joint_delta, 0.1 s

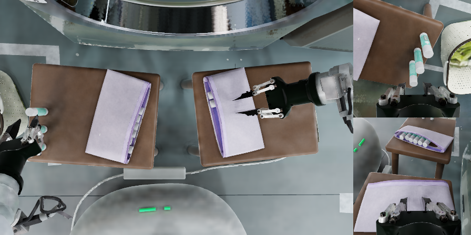R joints 14 38 -72 67 40 18 -67, 459 -197 288, -17 68 -71, 97 25 0, 30. L joints -19 -19 79 -128 58 1 67, 428 279 344, 53 13 -84, -24 97 0, 36. Camera 452 -2 956, -3 -6 -100, 0 -100 6

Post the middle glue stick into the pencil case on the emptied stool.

R500500500500500500500499 L509490504520507504486501
